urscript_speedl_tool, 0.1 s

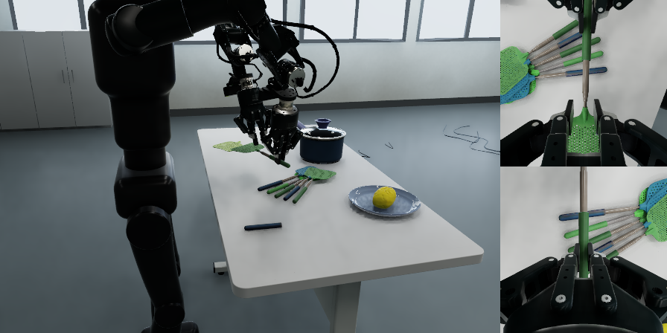R 87 395 1139, -6 97 25, 87 -7 49, 13. L 30 370 1241, 22 94 -25, -86 7 -51, 27. Camera 509, 0 35 94, 100 0 0

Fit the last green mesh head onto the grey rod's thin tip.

speedl(in_tool([0.004, -0.001, 0.013, -0.08, -0.04, 0.30]), a=5) # right
rq_move(255) # right
speedl(in_tool([-0.107, -0.019, -0.083, -0.08, 0.01, 0.02]), a=5) # left
rq_move(140) # left
